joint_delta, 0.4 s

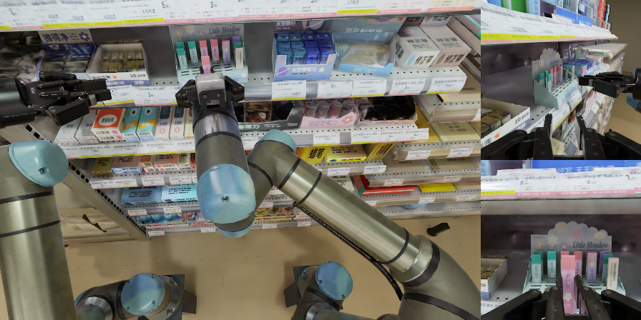R joints 143 -103 89 -161 -136 -175, 343 41 1309, 99 11 -8, 11 -99 0, 16. L joints 100 -118 86 -110 -155 -144, 297 246 1318, 48 -84 -26, -87 -50 0, 30. Camera -92 -3 1625, 56 -3 -83, -6 -100 -1

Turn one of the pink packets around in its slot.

R456531508370545473485 L500500500500500500499
